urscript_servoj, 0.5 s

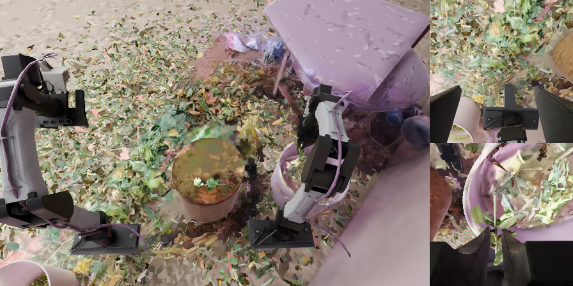R joints -18 99 81 -63 -1 -3, 298 -409 399, 13 -3 -99, -26 -96 0, 13. L joints 12 85 111 -87 5 9, 274 360 602, 50 2 -87, 2 -100 -1, 87. Camera -162 -48 1218, 50 -3 -86, -3 -100 2
servoj([-0.3186, 1.7319, 1.4086, -1.1050, -0.0121, -0.0542]) # right
rq_move(217) # right
servoj([0.2132, 1.4805, 1.9346, -1.5150, 0.0843, 0.1650]) # left
rq_move(0) # left

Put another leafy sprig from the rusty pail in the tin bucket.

servoj([-0.5908, 1.6382, 1.2468, -1.0169, 0.0082, 0.0426]) # right
rq_move(238) # right
